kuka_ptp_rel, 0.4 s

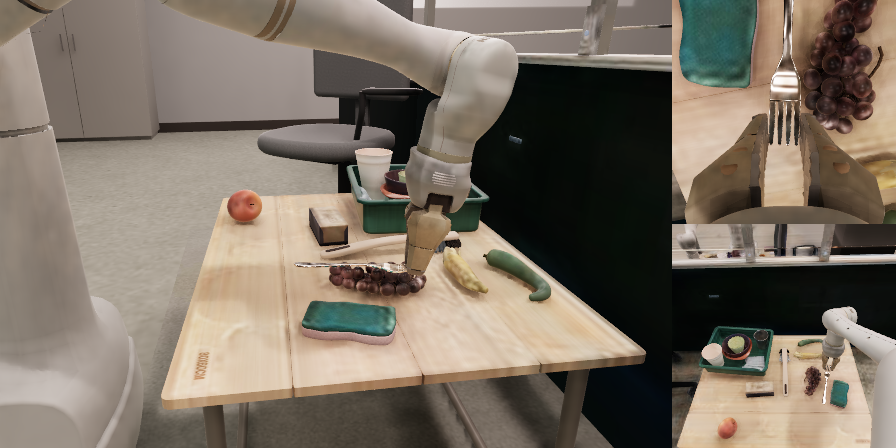R joints -15 63 42 53 -34 85 -143, 604 -257 73, -17 5 -98, 28 96 0, 24. Camera 350 -874 361, 20 92 -33, 98 -22 0

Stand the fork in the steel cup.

PTP_REL {A1 1.16, A2 -6.55, A3 4.88, A4 6.92, A5 -5.37, A6 -8.02, A7 5.64}
GRIP(0.0)
